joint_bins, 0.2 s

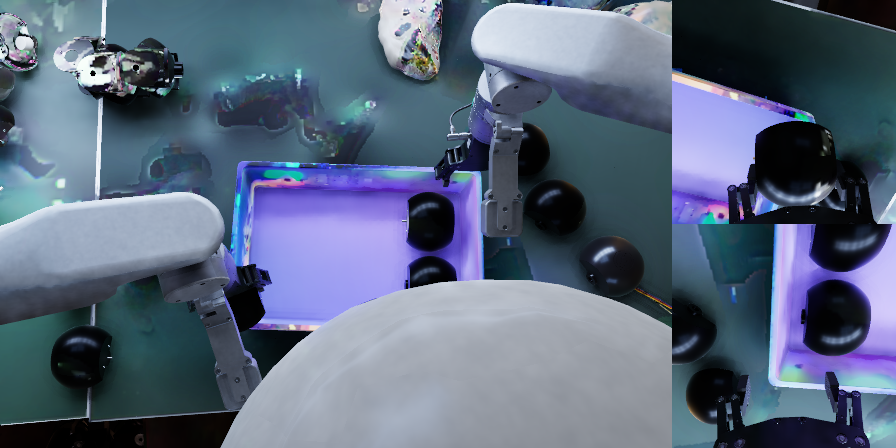R joints 98 33 -125 -88 -6 -36 59, 393 -167 108, -11 -5 -99, -1 100 -5, 70. L joints -93 54 119 -130 15 4 -68, 241 174 125, 0 0 -100, -29 96 0, 68. Camera 110 44 899, 27 -1 -96, -5 -100 0

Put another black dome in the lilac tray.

128 132 127 133 118 118 124 255 130 104 123 136 120 133 128 97
